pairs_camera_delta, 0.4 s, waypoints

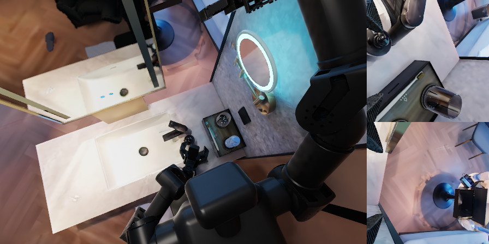R 98 -357 590, -30 -25 92, 86 -49 14, 95. L 77 120 1050, 24 -51 82, 96 27 -11, 95. Camera 1207, 0 -23 -97

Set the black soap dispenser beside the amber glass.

L: position x=-46 y=+48 z=+34 rotation rx=-6.4 ry=-5.9 rz=-8.7 grip=-1
